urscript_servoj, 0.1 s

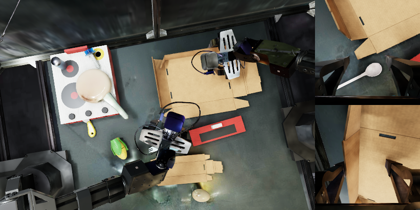R joints -48 13 30 5 23 -59, 316 -183 24, 25 29 -92, -96 -6 -28, 62. L joints 2 21 17 45 46 -92, 114 18 52, 51 -24 -83, -45 -89 -2, 63. Camera 131 54 767, 7 -2 -100, -19 -98 0
servoj([-0.8385, 0.2348, 0.5232, 0.0869, 0.4094, -1.0287]) # right
rq_move(7) # right
servoj([0.0307, 0.3584, 0.2890, 0.7769, 0.7950, -1.5997]) # left
rq_move(4) # left

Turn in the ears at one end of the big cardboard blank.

servoj([-0.8430, 0.2689, 0.5450, 0.0798, 0.4364, -1.0332]) # right
rq_move(3) # right
servoj([0.0322, 0.3645, 0.2861, 0.7800, 0.8008, -1.5976]) # left
rq_move(0) # left
